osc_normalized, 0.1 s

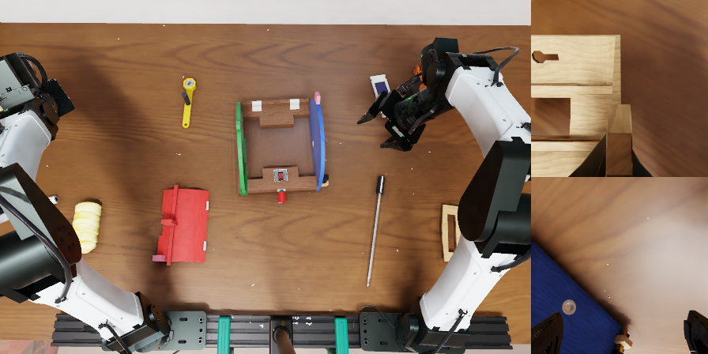R 407 -199 80, 4 45 -89, -59 -72 -38, 72. L 457 509 121, 57 44 -69, 57 -82 -5, 3. Camera 63 34 786, 32 0 -95, 1 -100 0

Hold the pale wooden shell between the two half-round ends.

[0.041, -0.023, -0.006, -0.054, -0.049, 0.087, -0.59, 0.042, -0.002, 0.018, -0.001, -0.087, 0.073, 1.00]
